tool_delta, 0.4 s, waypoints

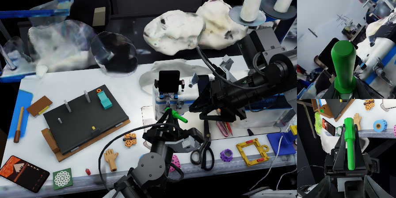R 122 486 312, -72 69 2, 69 72 -8, 38. L 61 556 344, 26 -11 96, 65 75 -9, 17. Camera 820, 0 81 58, 100 0 0

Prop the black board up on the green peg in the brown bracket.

R500500500500500500499 L510494499503502499484
